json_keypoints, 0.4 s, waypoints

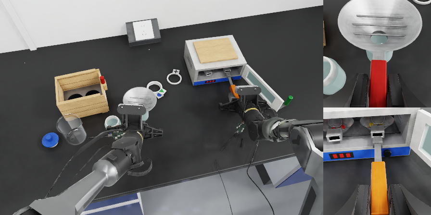R 496 -358 47, 90 -11 -42, -12 -99 1, 17. L 429 18 97, 74 -17 -65, -27 -96 -5, 16. Camera 18 34 778, 55 -13 -82, -23 -97 0
{"right": {"points": [388.4, -344.3, 97.5, 498.7, -339.7, 47.0, 494.2, -376.4, 47.4]}, "left": {"points": [340.3, 38.7, 175.7, 424.0, 0.3, 96.6, 433.7, 35.1, 98.3]}}

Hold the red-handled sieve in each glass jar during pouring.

{"right": {"points": [387.8, -344.5, 96.4, 497.8, -346.5, 47.0, 495.1, -369.5, 47.4]}, "left": {"points": [337.9, 46.1, 169.4, 426.4, 12.6, 94.9, 431.5, 32.0, 94.9]}}
